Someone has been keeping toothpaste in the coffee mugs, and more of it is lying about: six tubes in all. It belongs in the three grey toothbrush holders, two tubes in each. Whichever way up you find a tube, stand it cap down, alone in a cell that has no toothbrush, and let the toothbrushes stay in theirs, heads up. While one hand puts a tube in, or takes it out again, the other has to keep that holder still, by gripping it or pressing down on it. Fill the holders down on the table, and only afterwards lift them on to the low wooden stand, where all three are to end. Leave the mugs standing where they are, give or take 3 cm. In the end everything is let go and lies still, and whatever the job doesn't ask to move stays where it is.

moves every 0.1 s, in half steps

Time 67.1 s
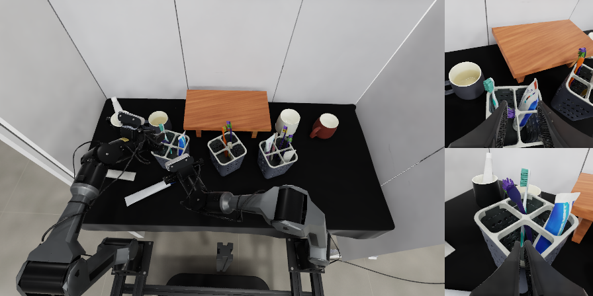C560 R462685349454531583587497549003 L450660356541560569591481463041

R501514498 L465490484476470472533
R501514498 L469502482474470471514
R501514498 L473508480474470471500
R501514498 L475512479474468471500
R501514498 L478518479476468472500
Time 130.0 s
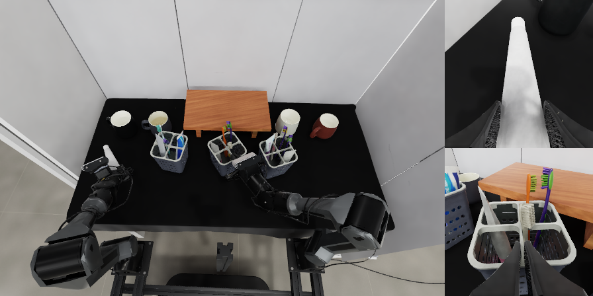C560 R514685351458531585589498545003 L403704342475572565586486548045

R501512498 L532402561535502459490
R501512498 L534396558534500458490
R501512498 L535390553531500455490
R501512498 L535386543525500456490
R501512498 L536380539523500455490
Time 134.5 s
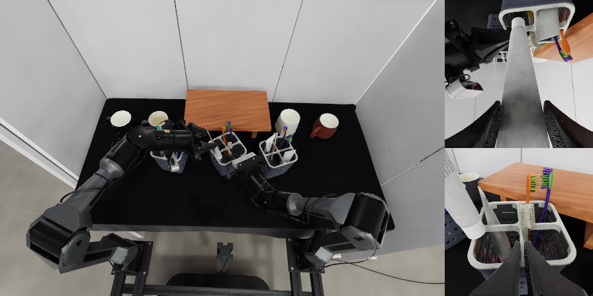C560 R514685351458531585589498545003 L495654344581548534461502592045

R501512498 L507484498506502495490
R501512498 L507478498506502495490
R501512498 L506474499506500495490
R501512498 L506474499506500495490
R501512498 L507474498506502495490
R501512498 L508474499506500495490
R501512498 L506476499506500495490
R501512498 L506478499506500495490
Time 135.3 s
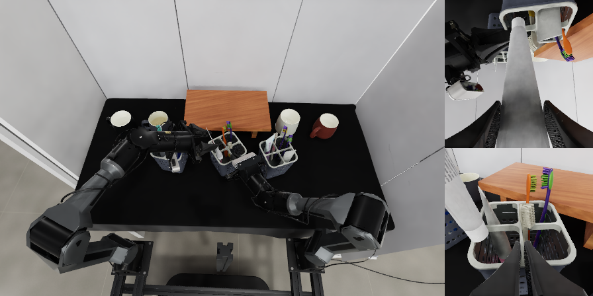C560 R514685351458531585589498545003 L496654344582547534461502592045

R501512498 L503482500505502496490
R501512498 L501486498
R501512498 L500492497
R501512498 L500498497
R501512498
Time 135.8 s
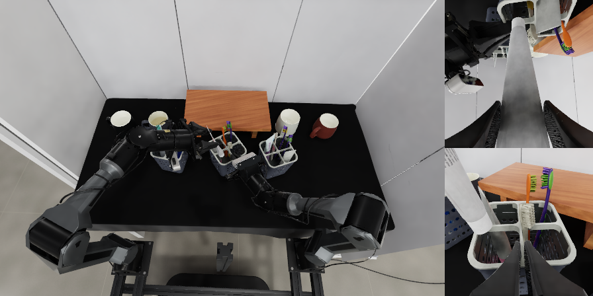C560 R514685351458531585589498545003 L496652344582545534462500592045

R501512498
R501512498
R501512498 L505510496504502498490
R501512498 L514520495508504496490
R501512498 L514534498507502498490
R501512498 L515544504
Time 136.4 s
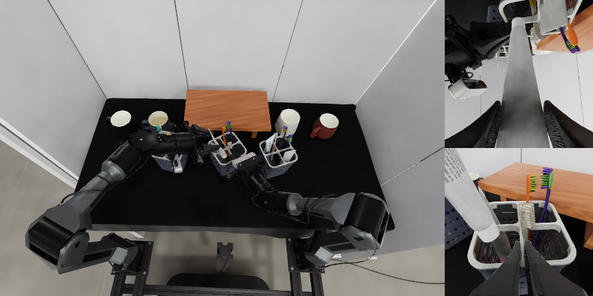C560 R514685351458531585589498545003 L498654343584542534464497593045

R501512498 L512548507500498503490
R501512498 L514552508501498506490
R501512498 L517564510498498509490
R501512498 L519574511498498509490
R501512498 L519582511497498510490
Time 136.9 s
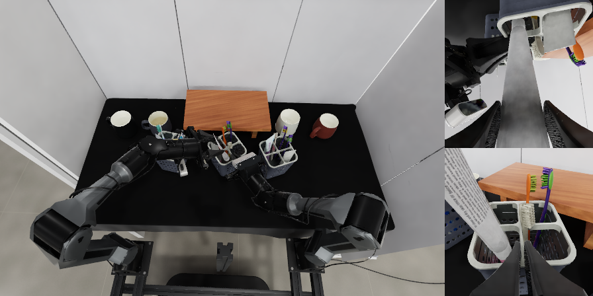C560 R514685351458531585589498545003 L501663344583543535464494593045

R501512498 L519586511499498512490
R501512498 L511564508498498509490
R501512498 L508558509500498507490
R501512498 L508556509500498507490
R501512498 L508558506500498507490
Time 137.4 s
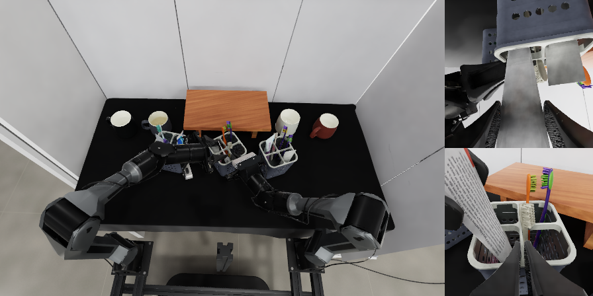C560 R514685351458531585589498545003 L504673345581546536464492593045

R501512498 L506556505497498508490
R501512498 L505550504498498506490
R501512498 L504544501496500505490
R501512498 L503536500
R501512498 L502534501
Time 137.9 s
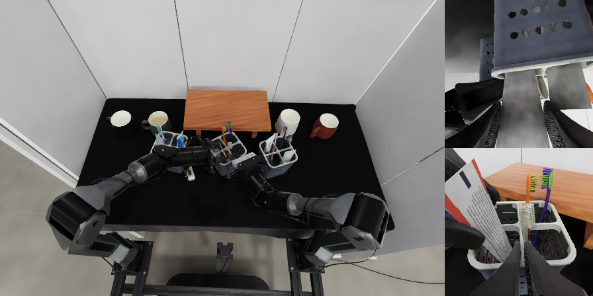C560 R514685351458531585589498545003 L505678346580547537463491593045

R501512498 L500534500
R501512498 L501538498
R501512498 L501538498
R501512498 L501532498
R501512498 L498526499
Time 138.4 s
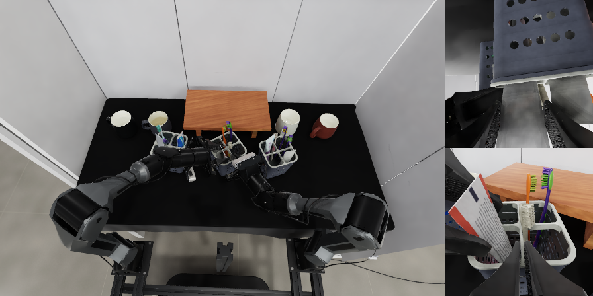C560 R514685351458531585589498545003 L505681347580547537463491593045

R501512498 L498522499
R501512498 L500522497
R501512498 L498522496
R501512498 L498520496
R501512498 L500518497
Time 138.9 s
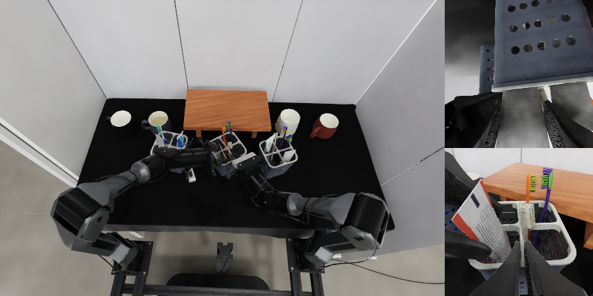C560 R514685351458531585589498545003 L505683346580548536463491593045

R501512498 L498512499
R501512498 L500506500
R501512498
R501512498
R501512498
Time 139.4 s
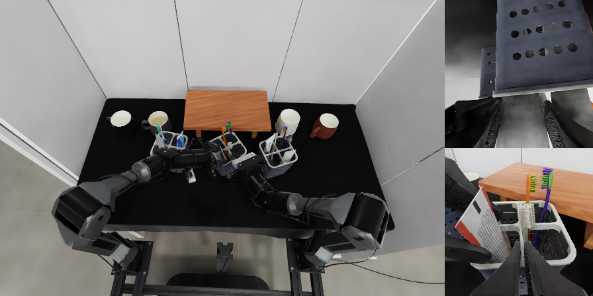C560 R514685351458531585589498545003 L505684346580549536463492593045

R501512498 L500500500500500500508
R501512498
R501512498 L500500500500500500514
R501512498
R501512498
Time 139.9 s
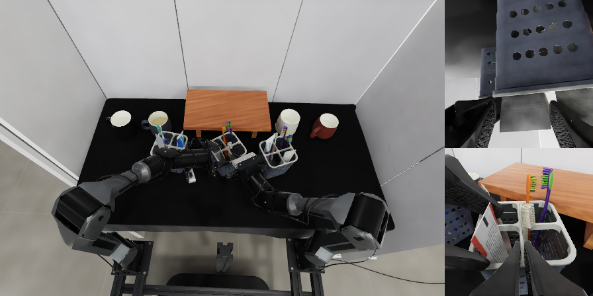C560 R514685351458531585589498545003 L505684346580549536463492593058

R501512498 L500500500500500500492
R501512498 L500500500500500500492
R501512498
R501512498
R501512498
R501512498
R501512498 L498500499500500500507
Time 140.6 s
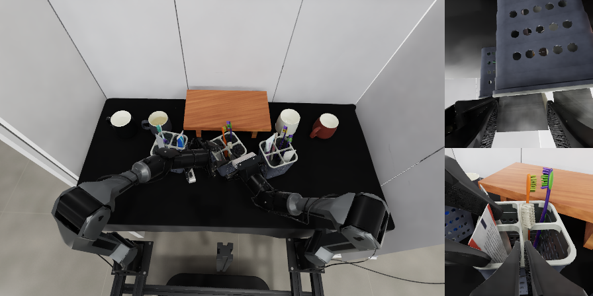C560 R514685351458531585589498545003 L505684346580549536463492593052

R501512498 L498500499500500500507
R501512498 L476484489
R501512498 L451470479
R501512498 L446464472503502500500
R501506498 L442454467506504502500
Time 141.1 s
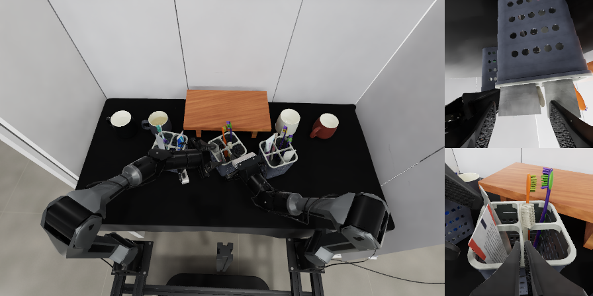C560 R514685351458531585589498545003 L499680344579549537463491592057

R501502498 L440450463508508506500
R501498498 L440450460508508509500
R506470489 L440462460516514519500
R509444477 L441472459523518527500
R513434455496490505500 L447486464528520533460
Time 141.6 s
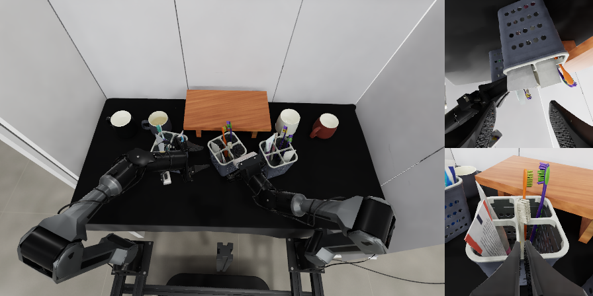C560 R516684349460537584590497544003 L487672337577553536472477593050

R517424440500484510500 L454492471529522534460
R509438454504486511500 L470496483521516525473
R505468459498480509500 L474496488522516524493
R503484462493474510500 L473496490527518527500
R501490468488472509514 L470494490533524532500
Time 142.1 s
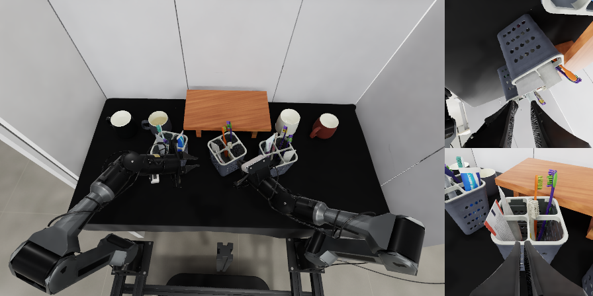C560 R517679340448539576584504555006 L481673334570561536489459591017

R498492479487474508514 L467496491534526535500
R498492489486480502508 L466496492534526535500
R500490490485484496500 L466496492534526535500
R499478494488488493500 L466496495535526536500
R498470499488490496500 L466494495535526536500
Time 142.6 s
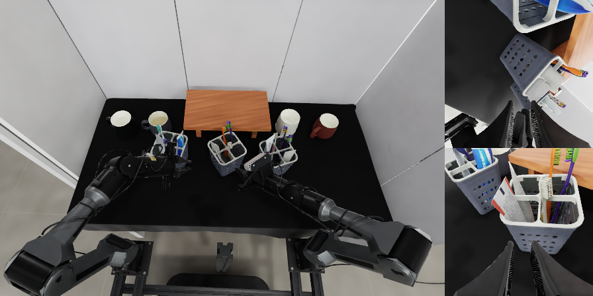C560 R518683337441552562576512564016 L474674333562569538516442580017

R498466499496498495500 L476494495525518526500
R499468502499504492500 L478492496524518525500
R501468506500508487500 L475492497526522529500
R499466514502514484500 L470492497531526535500
R498468523503518482500 L465492497533528537500
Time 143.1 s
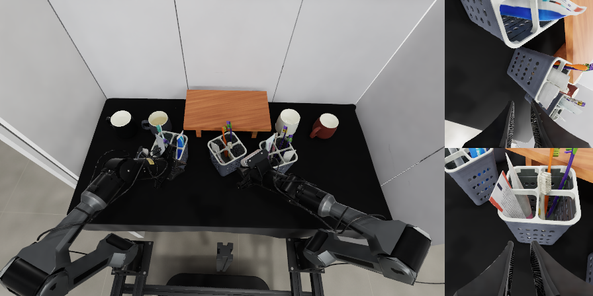C560 R519682338449562559579507560016 L469674332553574541539436566017

R495472534506520485500 L465490497533526537500
R492472541508522486500 L466490499533526537500
R490472540509518492500 L466492499531526538500
R490472537511514496500 L463492500533528539500
R491472523510506500500 L464492498533528539500
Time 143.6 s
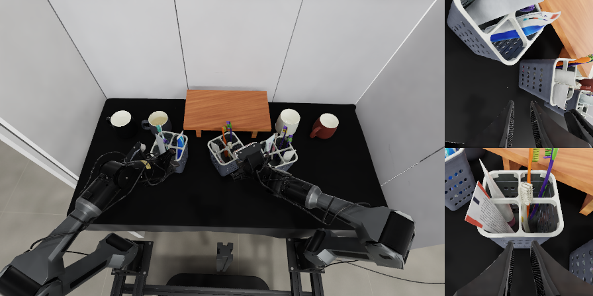C560 R519682344465567566587497550016 L463673333544576547564437543017

R490472513509502504500 L464494498530528540500
R491472506508500506500 L464494498530526540500
R491472506508500506500 L463494500530526540500
R492472504506498505500 L463492500530526540500
R492472504506498505500 L463490503530526540500
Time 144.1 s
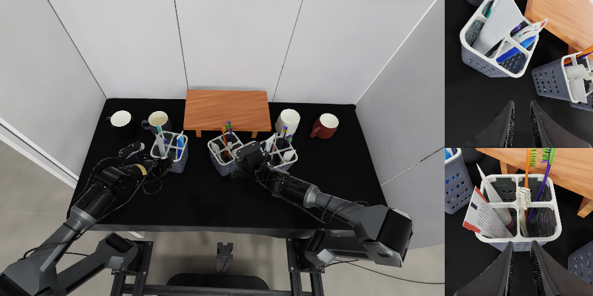C560 R518681345465566567587496548016 L457672333534577555584450518017

R493476502506498505500 L465490504530524540500
R494484501 L466490505530524540500
R497488500 L468488509530524540500
R500490500 L469486512530526540500
R500492500 L474488518531526538500
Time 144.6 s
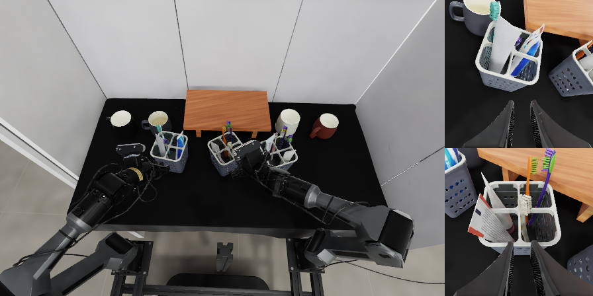C560 R518679346464564568587496549016 L451671333524574562596473496017

L477490521533524539500
L485502536531522538500
L492508548529518534500
L499510549524514525500
L503514542515510516500
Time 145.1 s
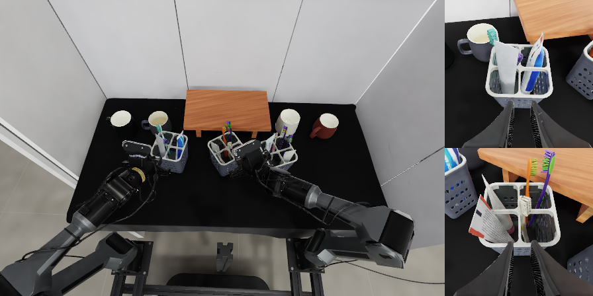C560 R518679346464564568587496549016 L450672340518568571598496480017

L504516535511506508500
L501516528506502505500
L502514524505502504500
L502510521
L500510520
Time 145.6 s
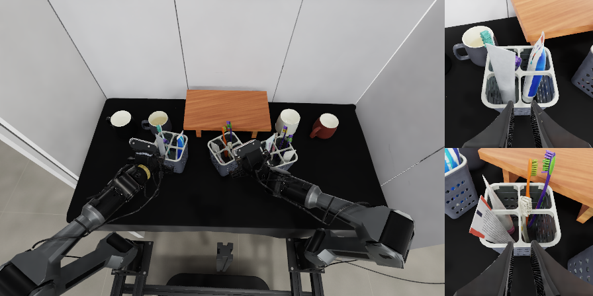C560 R517679346464563568587496549016 L451676344517567572597500477017

L500508517506500502500
L500508517
L499506514
L500502513
L498500509
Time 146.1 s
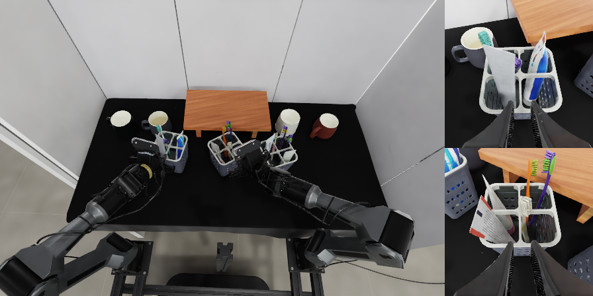C560 R517679346464563568587496549016 L451678346517566573597501477017

L498498506
L498498506
L498498506
L498498506
L498498503
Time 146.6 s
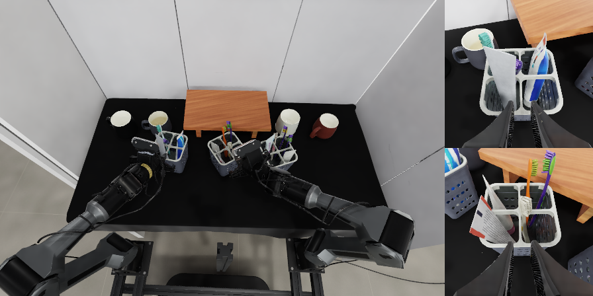C560 R517679346464563568587497549016 L451678347517566573597501477017

hold
hold
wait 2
R489512514
R480522527498498499500
R481522526
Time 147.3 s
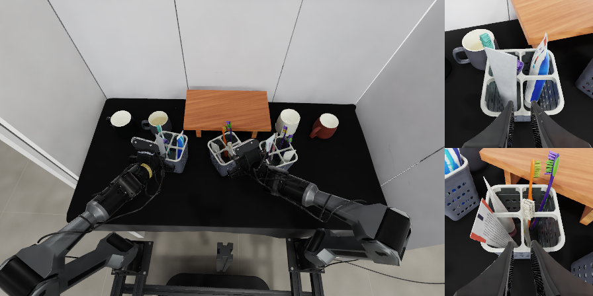C560 R515680347463563568587498550016 L451678347516566574597501477017

R484524528
R488524526
R491522523
R490520520
R491518518
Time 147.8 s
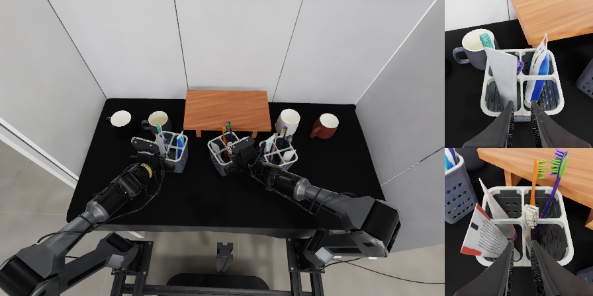C560 R513683351463564567586497550016 L451678347516566574597501477017

R491518518
R494518518
R495518516
R495516516
R495514514
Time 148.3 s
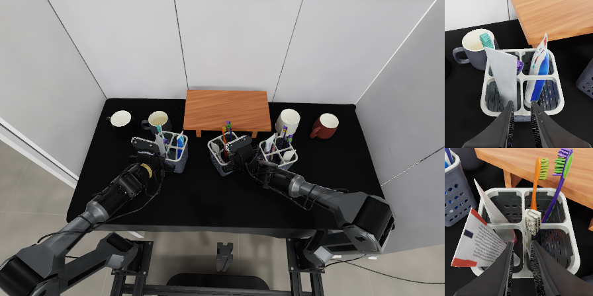C560 R512685353463564567586497550016 L451678347516566574597501477017

R496514512
R497512510
R500510507
R501508506
R501506506
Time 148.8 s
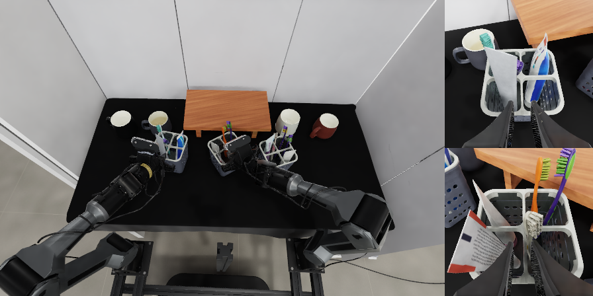C560 R511686354462564567586498550016 L451678347516566574597501477017

R501508506
R501508506
R502506504
R500504503500500500495
R502502501500500500495
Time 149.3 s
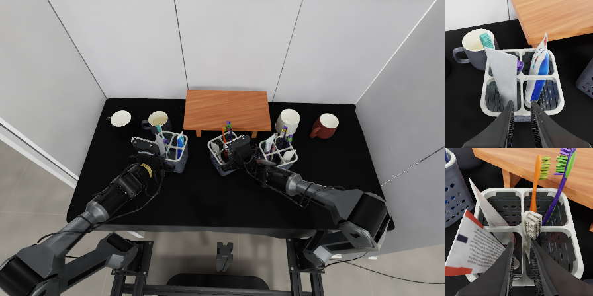C560 R511687355463564567586497550013 L451678347516566574597501477017

hold
hold
hold
hold
R500502500500500500488
R500500500500500500488
